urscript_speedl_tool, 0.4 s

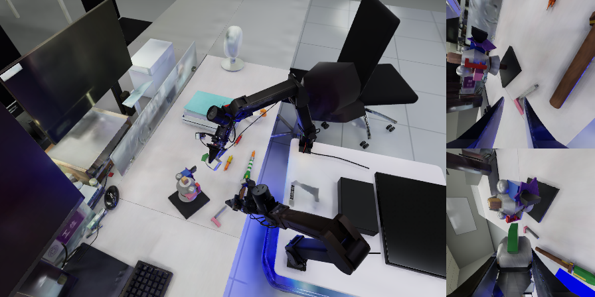R -38 837 595, -35 63 -70, 26 78 57, 44. L 30 939 460, -76 54 37, 62 76 17, 32. Camera 1023, 0 79 62, 100 0 0

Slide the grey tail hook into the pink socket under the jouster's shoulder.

speedl(in_tool([0.058, -0.085, 0.046, 0.14, 0.39, -1.11]), a=5) # right
rq_move(255) # right
speedl(in_tool([-0.106, -0.015, 0.013, -0.41, -0.07, -1.03]), a=5) # left
rq_move(164) # left
